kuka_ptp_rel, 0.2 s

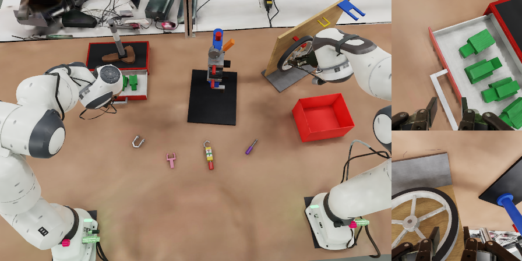R joints 11 3 -6 -134 72 157 99, 607 -440 220, 50 42 -76, -47 86 18, 39. L joints -42 19 22 -131 35 157 -116, 558 382 85, 31 25 -92, 88 -45 18, 38. Camera -164 24 1267, 41 -2 -91, -6 -100 -1

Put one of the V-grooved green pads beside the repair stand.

R: GRIP(37.8)
L: PTP_REL {A1 -4.35, A2 0.29, A3 4.93, A4 -1.59, A5 12.24, A6 3.68, A7 -5.44}
L: GRIP(37.8)
